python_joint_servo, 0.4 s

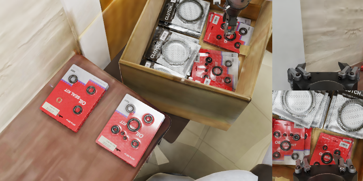R joints -113 -31 36 78 56 -27 -45, 415 -584 -58, 3 -11 -99, 76 -65 9, 63. L joints 99 -63 -73 -134 -41 34 21, 421 341 152, 94 -23 -27, -24 -97 1, 90. Camera 148 32 857, 28 -22 -94, -61 -79 0
right.servo_j([-1.966, -0.547, 0.631, 1.366, 0.976, -0.463, -0.778])
right.gripper.move(0.063)
left.servo_j([1.733, -1.095, -1.269, -2.346, -0.711, 0.597, 0.360])
left.gripper.move(0.090)

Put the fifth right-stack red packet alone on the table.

right.servo_j([-2.138, -0.549, 0.645, 1.181, 1.017, -0.327, -0.781])
right.gripper.move(0.064)
